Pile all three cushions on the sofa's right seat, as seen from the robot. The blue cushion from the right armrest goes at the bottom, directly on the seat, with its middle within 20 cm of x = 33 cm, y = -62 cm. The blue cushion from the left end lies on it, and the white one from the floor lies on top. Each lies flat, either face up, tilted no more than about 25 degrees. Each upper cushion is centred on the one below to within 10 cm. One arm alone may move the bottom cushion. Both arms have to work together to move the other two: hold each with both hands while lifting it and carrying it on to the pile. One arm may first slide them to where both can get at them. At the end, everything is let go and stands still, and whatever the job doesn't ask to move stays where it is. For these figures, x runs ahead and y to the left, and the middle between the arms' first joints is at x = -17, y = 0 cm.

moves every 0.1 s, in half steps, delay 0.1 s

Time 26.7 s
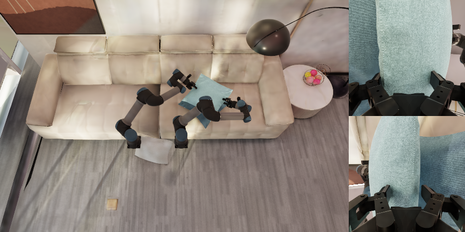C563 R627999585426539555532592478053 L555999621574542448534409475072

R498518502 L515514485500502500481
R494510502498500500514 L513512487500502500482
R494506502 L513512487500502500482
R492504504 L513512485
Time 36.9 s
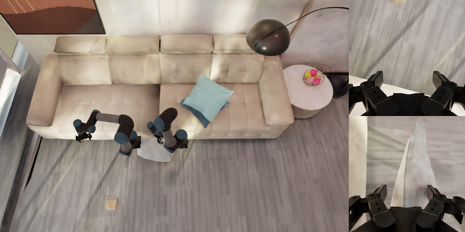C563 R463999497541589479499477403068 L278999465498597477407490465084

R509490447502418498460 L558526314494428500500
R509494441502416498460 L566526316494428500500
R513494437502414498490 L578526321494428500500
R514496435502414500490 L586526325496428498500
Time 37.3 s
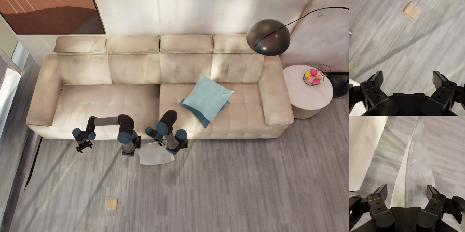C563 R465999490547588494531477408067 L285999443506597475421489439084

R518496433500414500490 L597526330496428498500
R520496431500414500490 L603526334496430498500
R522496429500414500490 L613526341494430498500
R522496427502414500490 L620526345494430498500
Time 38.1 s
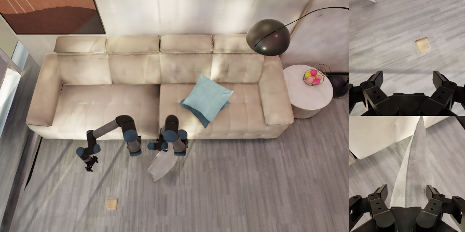C563 R470999473539588527584477451066 L312999405521595479469486406084

R530496420502426500490 L656526383496428496500
R528496430502436500490 L662526391496428496500
R517500449500454500514 L669526400496428496500
R506504466498470500507 L673526408496428496500
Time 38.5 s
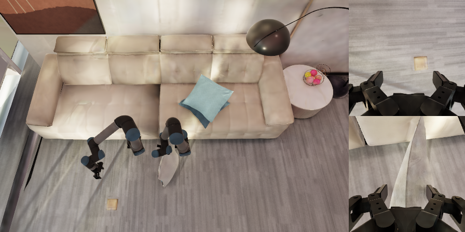C563 R474999464530588538595477478066 L330999390528595484497484401084

R491514478494484502519 L678526420496428496500
R479524485490494503519 L682526428496430494500
R469532490486500503519 L675524438498434494500
R465538492482504503509 L667522449498436496500
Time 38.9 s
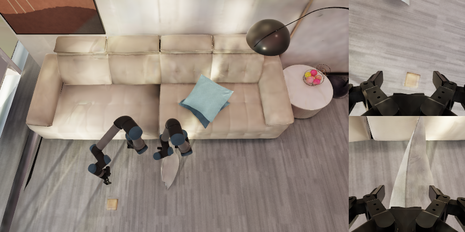C563 R473999461527588538596477485078 L349999382533594491523483404084

R468534494484504503506 L636518460498448496500
R474530495486504503500 L606514470498460498500
R482520499492502502500 L569508480500474498500
R490514501 L541504488500484498500
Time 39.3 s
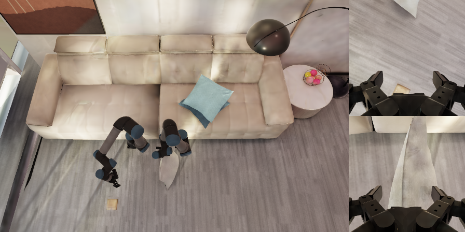C563 R469999460526591532596478485085 L366999376536593498543481412084

R494508500 L522502493500492500500
R498504500 L510500495
L504500498
hold
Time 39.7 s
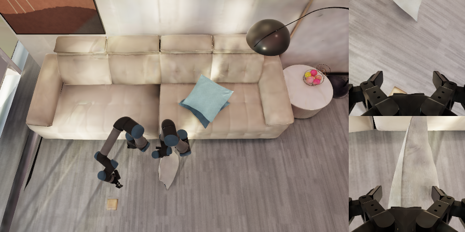C563 R468999460525592531596478485085 L370999375536593499547481414084

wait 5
R498498498 L512502499500494500500
R498494496 L526502499500490498500
R493492484492504502500 L564508496500476498500
R490488472486508505500 L596512495500464496500
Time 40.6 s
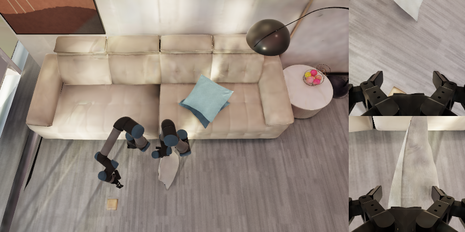C563 R468999460526592530596478484085 L372999375536593500550481416084

R483490451475514511500 L638518496498450496500
R478490433465518516500 L670522498498438494500
R478494425461520518500 L693526507498430494500
R478498421459522518500 L705528515500426494500
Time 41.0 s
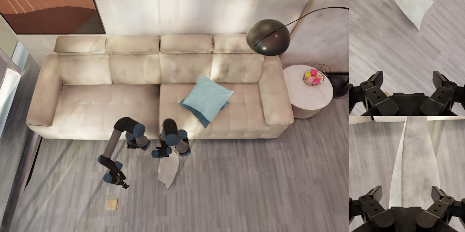C563 R466999454523595519596480481085 L388999374536593507567480428084

R482498437467518516500 L710530528500424494500
R485500451475514511500 L712530538500422492500
R490498470484508507500 L705534551502426494500
R495498482490504505500 L698538559502428494500
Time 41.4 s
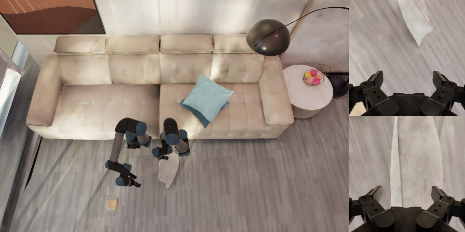C563 R464999447519598505596483477085 L410999377535592517583478450084

R500500492 L676552566502442494500
L656566571502452496500
L628588573500468496500
L606606576500480498500
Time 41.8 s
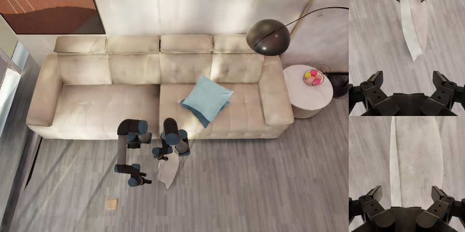C563 R463999445517598502596484476085 L432999383531591526593476473084

L590618577500490498500
L580626578
L572620574
L564614571
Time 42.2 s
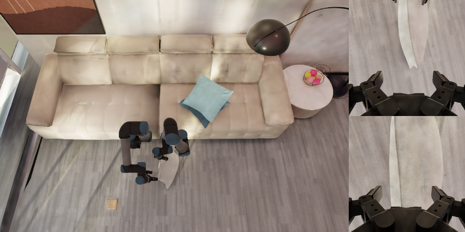C563 R464999445517599502596484476085 L444999392530591528595475479084

L551592557502502500500
L541572546
L526546533
L515528521
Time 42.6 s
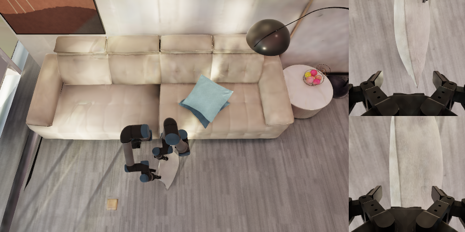C563 R464999445517599502596484476085 L450999398530591528595475479084

L509516516
L505508510
L502504508
L502504506
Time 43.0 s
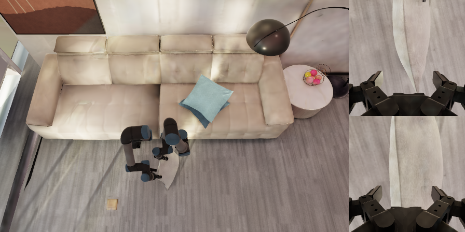C563 R464999445517598502596484476085 L452999400530591528594475478084

L502502506
L500502504
hold
hold
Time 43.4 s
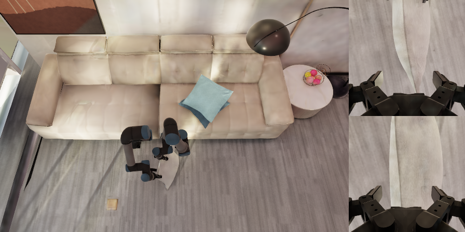C563 R464999445517598502596484476085 L452999401530591528594475478084

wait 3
L502506500
R500502498 L506514504
R500504496500502502500 L512534507
R502506496 L521552513500502502500
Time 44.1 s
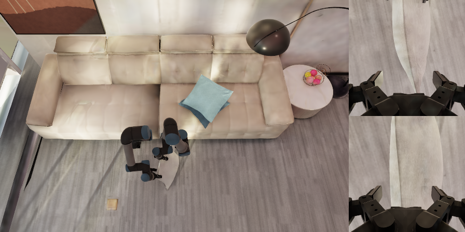C563 R464999445517598502596484476085 L452999401530591528594475478084

R502510494 L525564517
R504512496 L527572521
R506518496 L525568519
R508522498 L523562519
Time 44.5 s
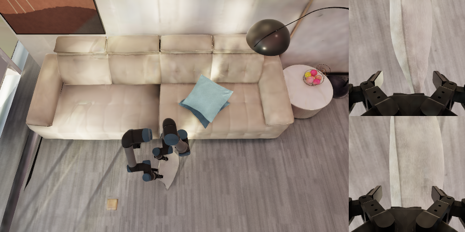C563 R463999445516599502596485475085 L455999403530591528594476477084

R508520498500500502471 L519548515500500502471
R508518498500500500471 L515536511500500500471
R506510500500500500460 L508522508500500500460
R506504500500500500460 L504512506500500500460
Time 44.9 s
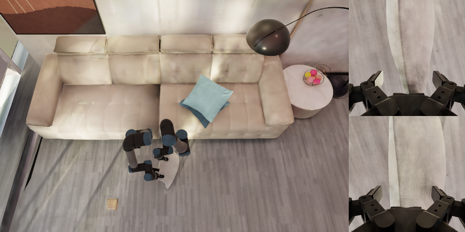C563 R464999445516599502596485475082 L457999404530591528594476477077

R504500500500500500460 L502504504500500500460
R502496500500500500460 L498494502502498500460
R502494500500500500460 L498494502502498500460
R502494498500500500460 L498494502502498500460
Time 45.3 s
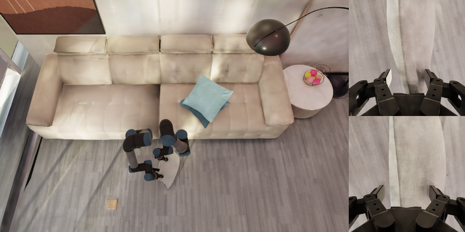C563 R464999445516599502596485475076 L457999404530591528594476477056

R500482500502500502490 L496484504502500502460
R496472502 L494474504502500504490
R490434507506498508490 L489440511506500508490
R483402511509498514490 L481410515509500514490
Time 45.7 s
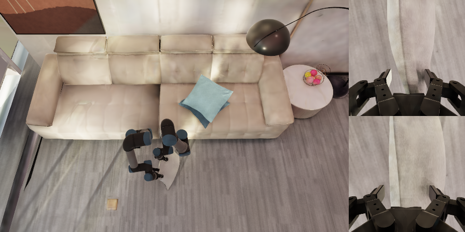C563 R464999445516599502596485475075 L457999404530591529594477477055

R475358519511498517460 L475370523511500517490
R469324526513500521460 L472338530513500521490
R470302536513500523460 L470316538515500521490
R470288542515500525460 L471302546515500521490
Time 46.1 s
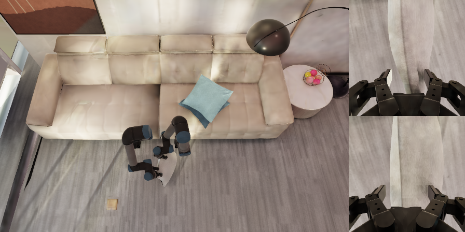C563 R461999448509599508597493475072 L453999407522591534596485476055

R473280550513500523490 L475296553515500521490
R475278557513500521490 L477292561513500519490
R482278565513500519490 L482292569513500517490
R484278571513502517490 L484292575511500515490
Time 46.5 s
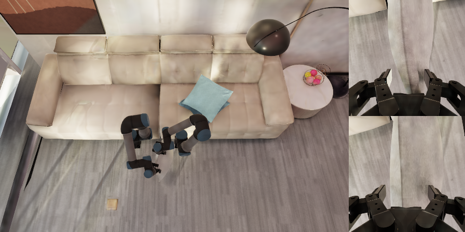C563 R458999454501599514597503475071 L450999413514591540597495475055

R490278577511502515490 L489292581511500513490
R493280583511502515490 L493294587509502512490
R497282588509502512490 L497294592508502508490
R501284592509502512490 L499296596508502506490
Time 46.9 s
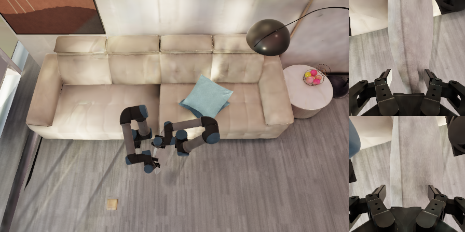C563 R456999462496598518596508475071 L449999421510589544597502475055

R505286598508504508490 L502300602508504504490
R510290602510504505490 L506302608508504502490
R514294609510506503490 L508306616506506500490
R517298617510508501490 L511310622506506498490
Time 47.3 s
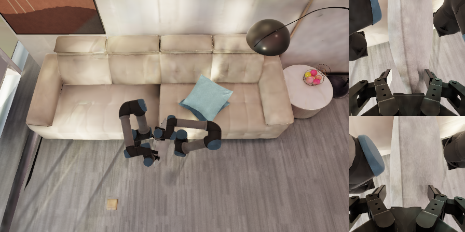C563 R457999475494597522596512474071 L448999435508588548596505474055

R519304625508510498490 L511316632506508494490
R521308633508510496490 L514322637506510492490
R528316643508512494490 L516330647505512488490
R530322649508514492490 L519336655505514486490
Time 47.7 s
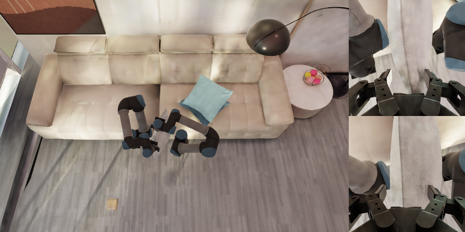C563 R459999488496597525595511472071 L449999448511586550596505471055

R534342644507514490490 L520354649503516486490
R534358636507516490490 L522370643503516484490
R530390610505514490490 L518400615501514486490
R525418587506510492490 L517426589499510488490
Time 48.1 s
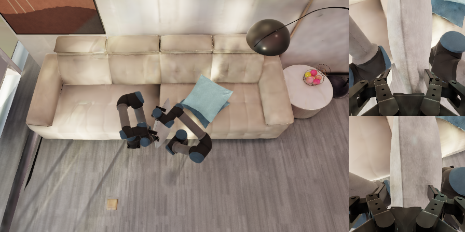C563 R462999504502596527594508467071 L451999466518584551594501466054

R515446557504508496490 L513452557500506492490
R508468536 L510470535500504494490
R503482520 L507482518
R501488510 L505488510
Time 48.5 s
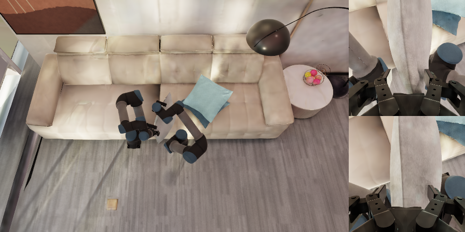C563 R465999512506596528593505464070 L453999474522583551593498463054

R500492506 L502492504
R498494504 L502494502
R498496504 L502494502
R498496504 L502496500
R498496504 L502496500
R503488512 L507488510
R505478522502502500490 L509480520498504496490
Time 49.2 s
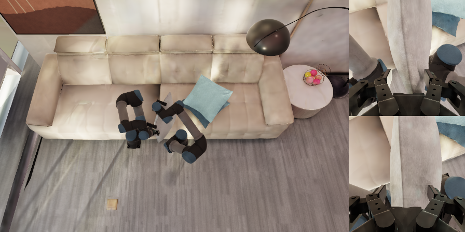C563 R465999513506596528593505463070 L453999475523583551593497463054

R517458549502506496490 L519462549498508492490
R528440575502510492490 L524446575499512490490
R548420605503518486490 L538430610499518484490
R565406629503522482490 L550418637501522480490
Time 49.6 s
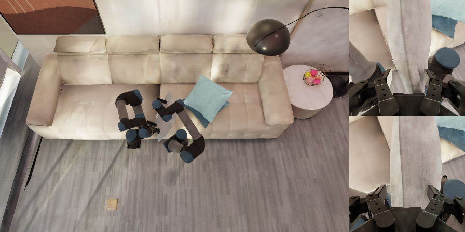C563 R467996518509595528592503461070 L454999480526582551592496460054

R584400642503528478490 L561414653501528476490
R596398647503532478490 L569412662501532474490
R606404638503534478490 L575418656500534472490
R611410628503536478490 L578422648500536472490
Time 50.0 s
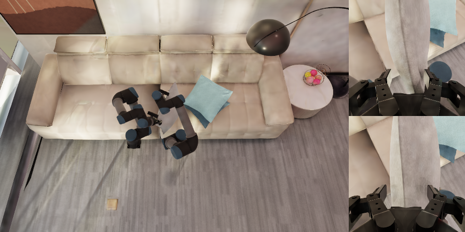C563 R476984533520594528588495452069 L461995497537580547586489451054

R612420612503538478490 L578430636501536474490
R614428600503538480490 L577436624501536476490
R617434592501538480490 L581442618501538476490
R621436585501540480490 L584446613499538474490
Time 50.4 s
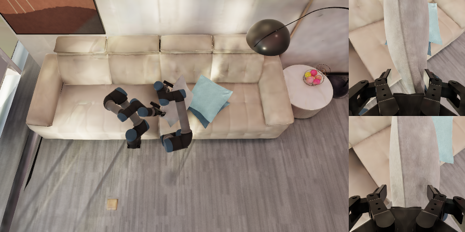C563 R489975547533591524579488439069 L471987513551576540577481439054

R633436585497544476490 L595446617496544472490
R645436584495548474490 L607448620494550468490
R655440587488552469490 L619452626488554465490
R663446589482554465490 L627456629482558461490
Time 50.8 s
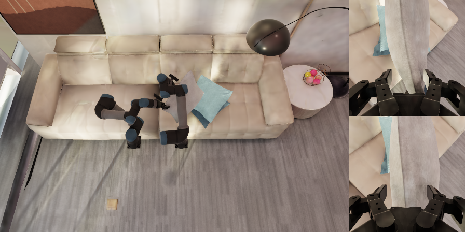C563 R504968557545588515565480427069 L481981526564572529564472429053

R658470597470552464490 L626470631472554460490
R650492602462546464490 L621484629462550458490
R635532619454536469490 L614512632454538461490
R622564631448524471490 L606536634448526465490
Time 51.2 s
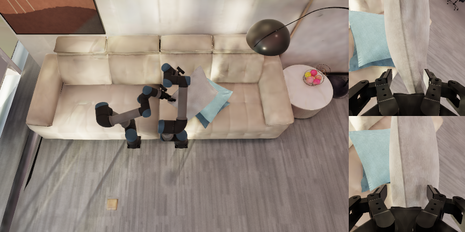C563 R525964570560580491542459419068 L498979543579562502540452421053

R606594642447514475490 L600560635446514471490
R596616649447504479490 L594576635447506475490
R587628649449498483490 L590590633451498479490
R580636648453494485490 L585598629453494481490
